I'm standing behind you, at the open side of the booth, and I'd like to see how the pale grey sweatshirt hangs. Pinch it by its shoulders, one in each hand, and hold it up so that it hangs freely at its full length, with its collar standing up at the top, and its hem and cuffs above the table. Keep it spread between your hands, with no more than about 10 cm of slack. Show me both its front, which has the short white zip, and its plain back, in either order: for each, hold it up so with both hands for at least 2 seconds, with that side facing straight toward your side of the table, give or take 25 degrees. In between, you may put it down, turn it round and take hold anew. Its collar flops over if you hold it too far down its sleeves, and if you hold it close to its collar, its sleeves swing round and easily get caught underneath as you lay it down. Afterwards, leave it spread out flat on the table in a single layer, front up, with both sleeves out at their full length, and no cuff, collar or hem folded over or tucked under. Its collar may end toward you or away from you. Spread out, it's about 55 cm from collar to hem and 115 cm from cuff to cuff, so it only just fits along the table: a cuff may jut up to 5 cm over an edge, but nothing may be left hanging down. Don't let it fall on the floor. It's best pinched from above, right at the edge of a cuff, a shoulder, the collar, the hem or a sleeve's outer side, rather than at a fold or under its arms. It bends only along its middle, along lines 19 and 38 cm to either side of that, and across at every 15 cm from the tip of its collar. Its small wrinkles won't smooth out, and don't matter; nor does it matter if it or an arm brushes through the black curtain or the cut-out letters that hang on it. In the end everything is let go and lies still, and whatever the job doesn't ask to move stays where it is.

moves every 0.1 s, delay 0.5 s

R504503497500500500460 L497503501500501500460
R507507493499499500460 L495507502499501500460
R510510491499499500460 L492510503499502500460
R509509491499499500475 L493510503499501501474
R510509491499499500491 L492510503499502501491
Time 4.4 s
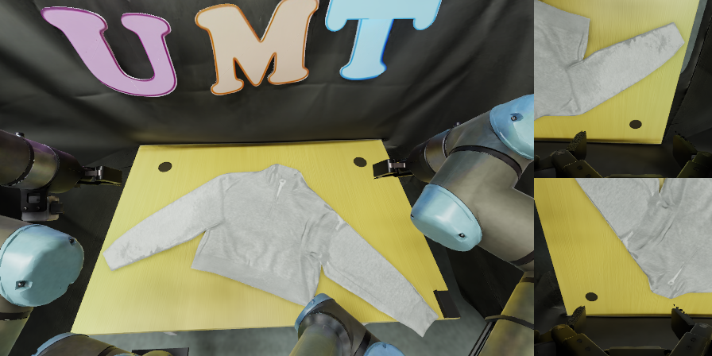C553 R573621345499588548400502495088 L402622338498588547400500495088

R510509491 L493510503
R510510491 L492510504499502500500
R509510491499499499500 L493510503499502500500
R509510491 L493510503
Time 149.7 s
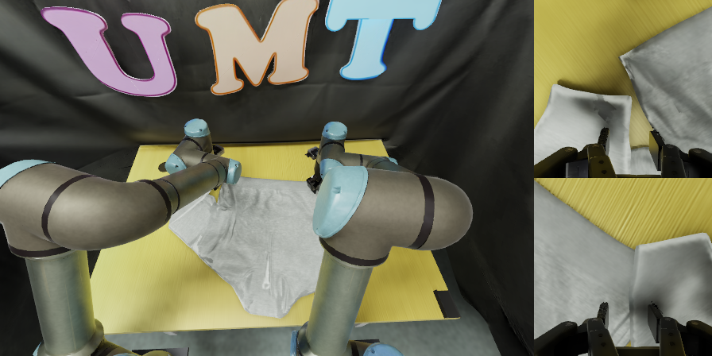C553 R552721402500600500585500552044 L441721406500600500581500442044

R500502499 L500502500
hold
R500501499500500500460 L500501500500500500460
R500500501500500500460 L500501500500500500460
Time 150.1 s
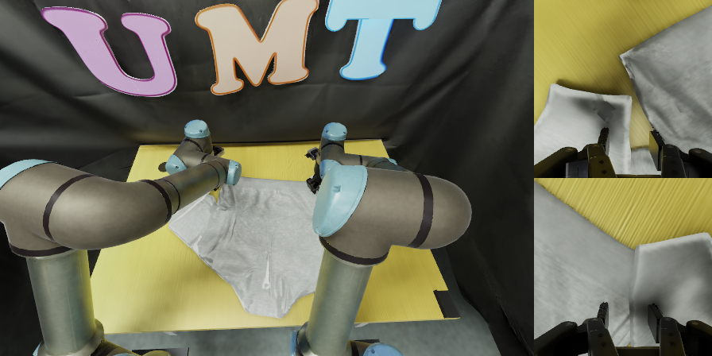C553 R552722403500600500585500552044 L441722406500600500581500442044

R500500500500500500460 L500501500500500500460
R500500500500500500475 L500500500500500500473
R500500500500500500490 L499500500500500500489
R500499501500500500490 L499500500500500500489
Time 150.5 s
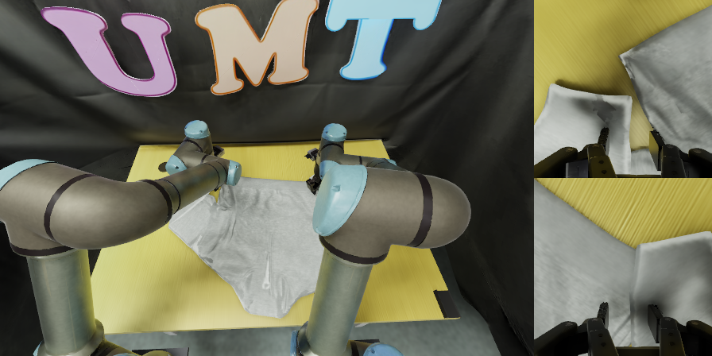C553 R552722402500600500585500552043 L441722406500600500581500442044

R500499500500500500490 L499500500500500500489
R500500500
hold
hold
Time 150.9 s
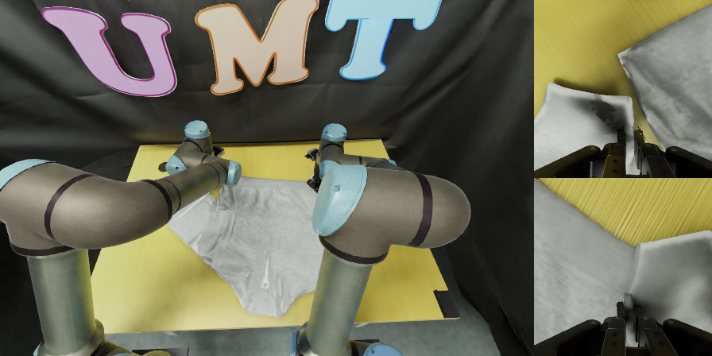C553 R552722402500600500585500552010 L441722406500600500581500442011

hold
hold
hold
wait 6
R500491501503500502491 L500491500503500498490
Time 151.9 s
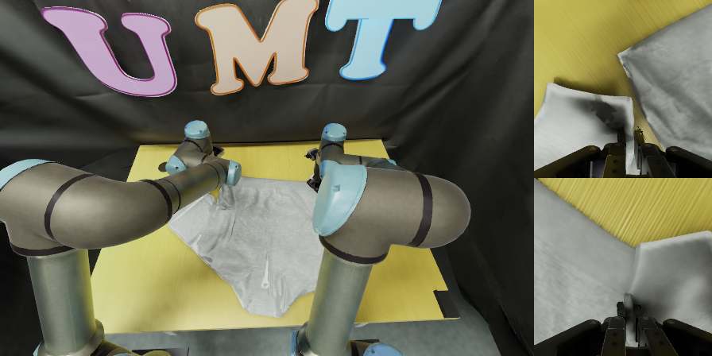C553 R552722402500600500585500552010 L441722406500600500581500442011

R500482501506500503491 L500483501506500495490
R496465501511501506491 L505465501511499492490
R492455500512502507491 L509454501514498489490
R497448500514504508491 L504446500516495489490
R506449500513505507491 L495446500516494488490
R518452500513507507491 L482448501516491490490
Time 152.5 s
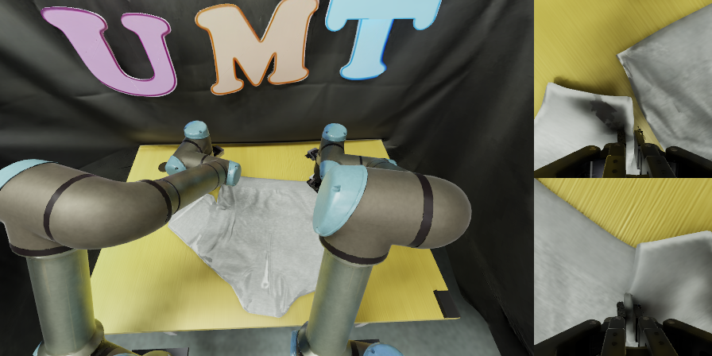C553 R552721403499600501585500552010 L440721406501600502581500442011

R523454500513508506491 L477451500516491490490
R531459500512510506491 L469457500515488492491
R535462500511511505491 L465461499514487492491
R530475500508509503491 L471472500510488495491
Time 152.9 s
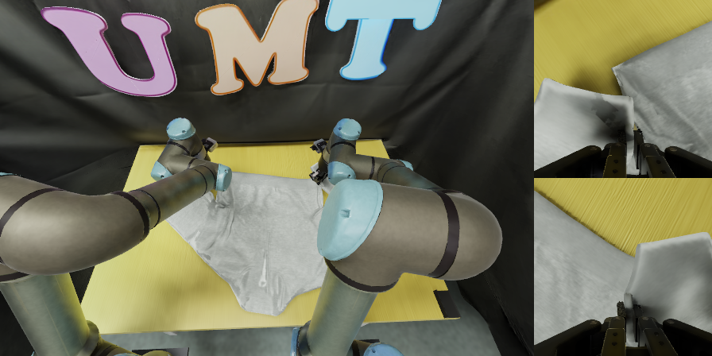C553 R551706403491598516587500549010 L441706406512597519584500445010

R521484500505507502491 L479482500507491497491
R514492500503505501491 L487489500504494499491
R514491500503505501491 L486489500504494498491
R514491500503505501491 L486489500504494498491
